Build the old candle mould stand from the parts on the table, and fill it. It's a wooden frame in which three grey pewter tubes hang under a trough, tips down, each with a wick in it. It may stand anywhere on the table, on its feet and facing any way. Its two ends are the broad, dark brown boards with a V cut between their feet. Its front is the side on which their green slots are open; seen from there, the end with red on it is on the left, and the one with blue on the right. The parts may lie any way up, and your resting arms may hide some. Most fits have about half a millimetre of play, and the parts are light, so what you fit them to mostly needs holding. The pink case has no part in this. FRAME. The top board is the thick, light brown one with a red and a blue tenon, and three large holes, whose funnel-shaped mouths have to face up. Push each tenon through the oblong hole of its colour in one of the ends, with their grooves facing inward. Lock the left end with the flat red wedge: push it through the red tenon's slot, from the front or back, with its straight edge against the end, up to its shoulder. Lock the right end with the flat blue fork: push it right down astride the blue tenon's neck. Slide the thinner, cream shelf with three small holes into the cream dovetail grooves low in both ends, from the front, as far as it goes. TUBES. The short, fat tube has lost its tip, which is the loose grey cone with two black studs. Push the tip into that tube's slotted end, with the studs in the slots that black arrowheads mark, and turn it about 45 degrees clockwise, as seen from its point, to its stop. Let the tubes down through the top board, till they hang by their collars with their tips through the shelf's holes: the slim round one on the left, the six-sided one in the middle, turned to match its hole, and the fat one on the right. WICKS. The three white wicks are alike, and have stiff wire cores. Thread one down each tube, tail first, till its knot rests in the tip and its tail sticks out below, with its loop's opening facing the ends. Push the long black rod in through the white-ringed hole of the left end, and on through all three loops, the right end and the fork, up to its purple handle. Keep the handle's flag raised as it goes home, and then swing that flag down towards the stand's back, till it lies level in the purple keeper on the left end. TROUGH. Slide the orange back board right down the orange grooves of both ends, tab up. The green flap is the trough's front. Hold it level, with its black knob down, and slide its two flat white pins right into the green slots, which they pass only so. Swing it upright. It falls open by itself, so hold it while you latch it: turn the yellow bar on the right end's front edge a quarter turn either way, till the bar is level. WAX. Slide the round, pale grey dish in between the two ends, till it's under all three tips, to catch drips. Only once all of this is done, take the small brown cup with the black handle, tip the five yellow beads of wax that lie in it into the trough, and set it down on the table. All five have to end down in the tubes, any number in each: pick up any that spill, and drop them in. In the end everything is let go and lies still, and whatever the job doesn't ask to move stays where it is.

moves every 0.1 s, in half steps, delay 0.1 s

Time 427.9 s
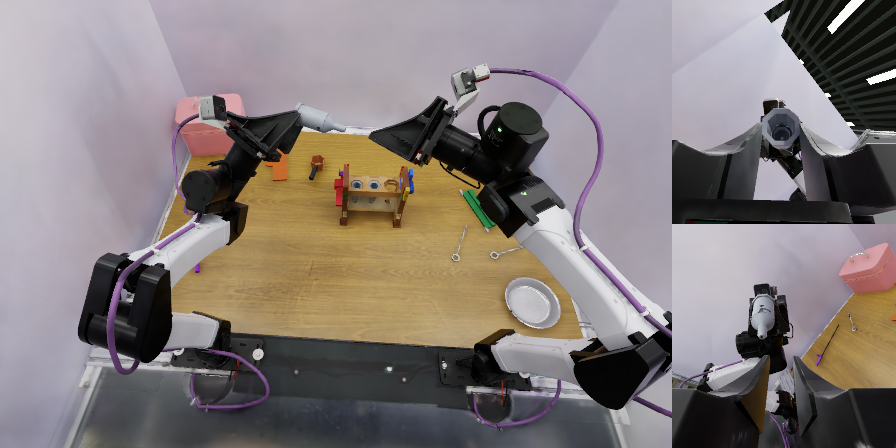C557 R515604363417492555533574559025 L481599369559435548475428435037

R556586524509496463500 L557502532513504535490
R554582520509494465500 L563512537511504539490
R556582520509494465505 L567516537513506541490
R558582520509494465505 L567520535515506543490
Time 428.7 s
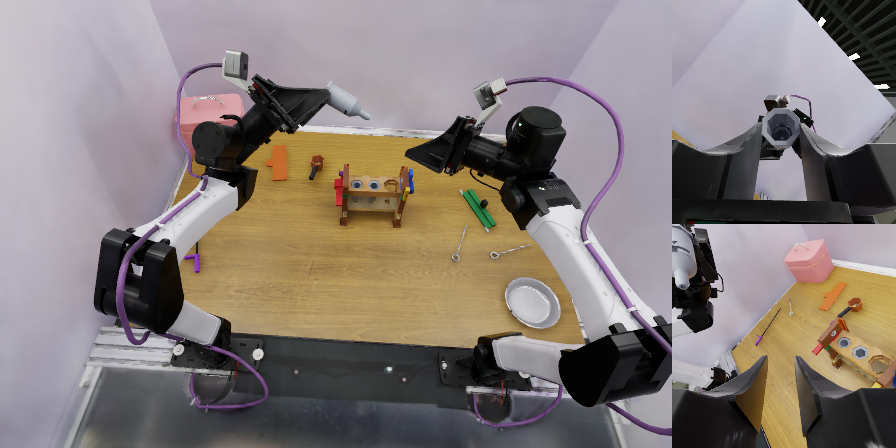C557 R535622372420509559554552566029 L494593377576447537491435425037

R558594530505494466500 L560530528519510543490
R560594528506494467500 L558532528519510543490
R560594526506494467500 L558534528521512541490
R560590526506494469500 L558540530521512541490
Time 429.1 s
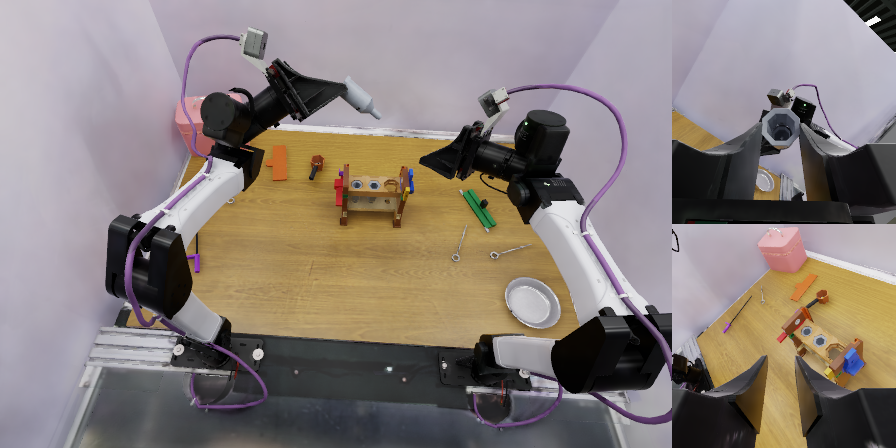C557 R545632377423517561562538568029 L501593381585456529499442418037

R560588526506494469500 L558544532521512541490
R558588524506494469500 L557548532521510541490
R560588524506494469500 L557552534521510539490
R560588524506494469500 L559558536521508539490
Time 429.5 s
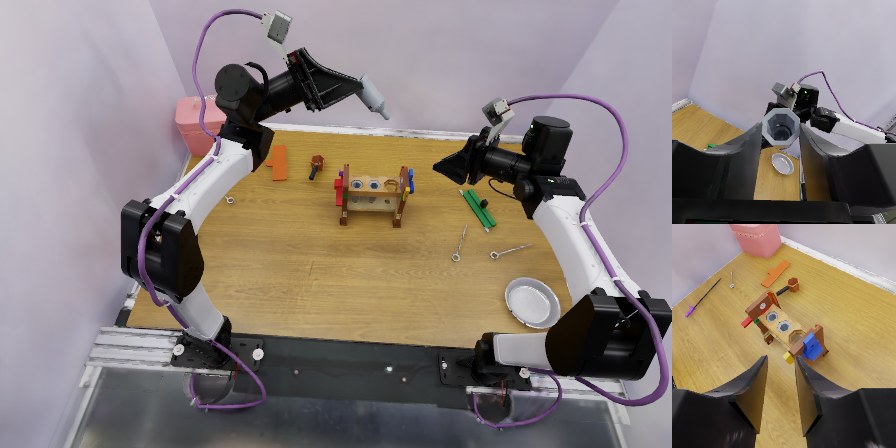C557 R555642382427525563568523569029 L508595386592467522504451413037

R560586524504494472500 L559564540521508539490
R560588522504494472500 L559576542519508539490
R562588520504494472500 L557582540519506539490
R561586518504494472500 L553586538517506539490
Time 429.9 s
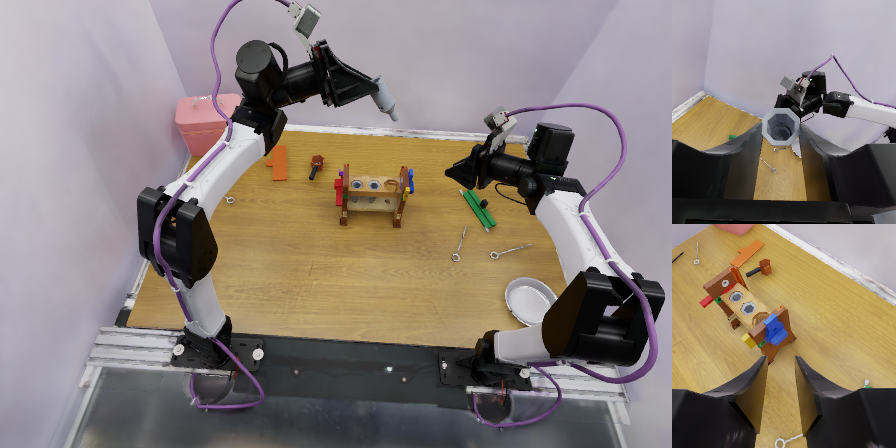C557 R566651387432531566571508570029 L516600391596479518509462408037

R541566509501494480500 L555594536519506539490
R520546501497494488500 L555600532519508541490
R502532494494494496500 L548594525517510537490
R499524492492496501500 L545600519519512539490
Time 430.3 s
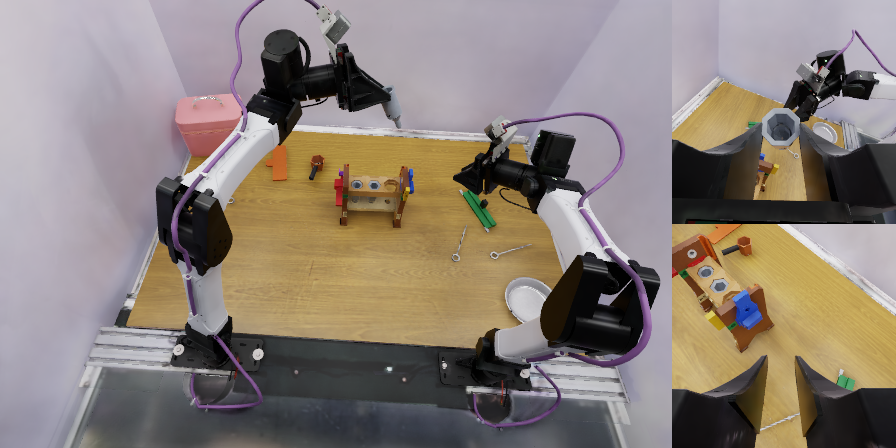C557 R572658390435535567571497570029 L523609397598494516514472405037

R497524490490496503500 L545604513521514539490
R497524490490496503500 L537592507519514535490
R497522492490498503500 L538598499519518535490
R497518492490498503500 L536606495521520537490
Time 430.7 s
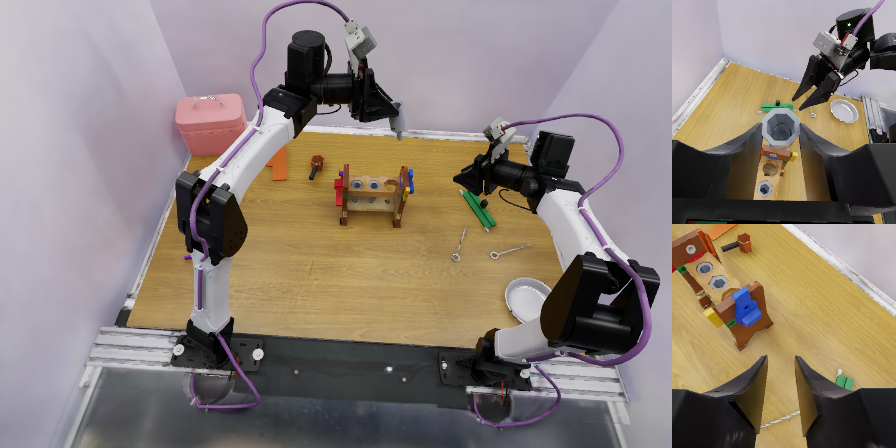C557 R572659389435536566570496571029 L529620400599508512514482403037

R498510494494498502500 L530592494518520531490
R498502496 L527600488518524533490
L525606480518526533490
R498496500 L523596480518526529490
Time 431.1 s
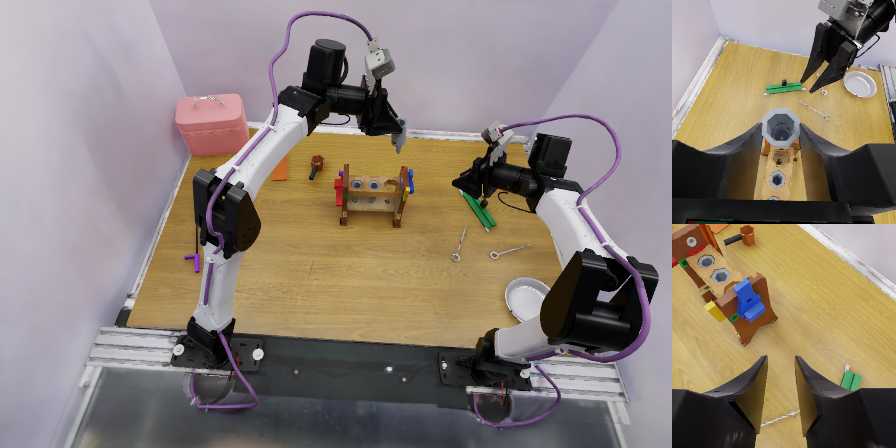C557 R572661389434539565570500571029 L533630400597521508510491401037

R500496502 L518596477514524523490
L512586479509520515490
L507574483507516510490
L505564488505514508490
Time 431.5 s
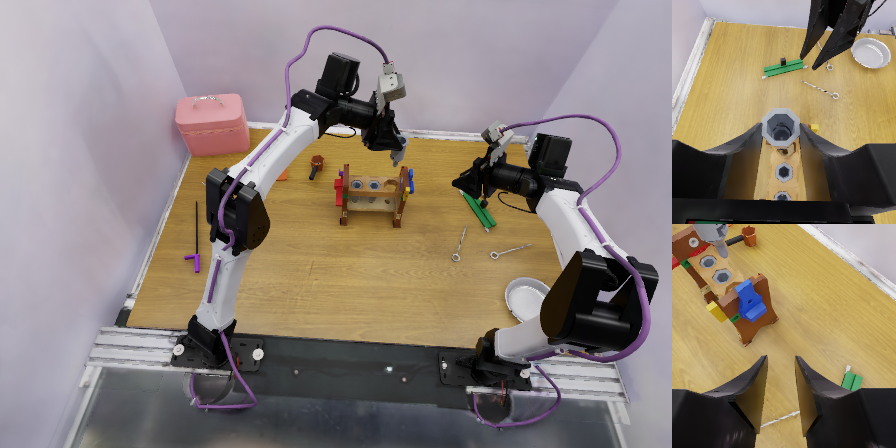C557 R572661388434538564570500572029 L536644398594533502502499400037

L507544487506512502490
L509528489506512498490
L509530487504510498490
L509516487506510496490
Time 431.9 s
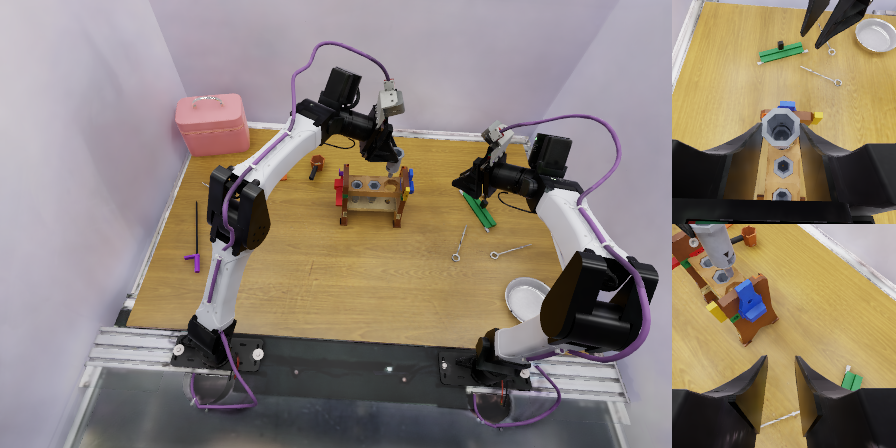C557 R572661388434538564570500572029 L535652398593537500501498400037

L509508489508510493490
L509504487508510493490
L509500487507510491490
L509492487509510491490
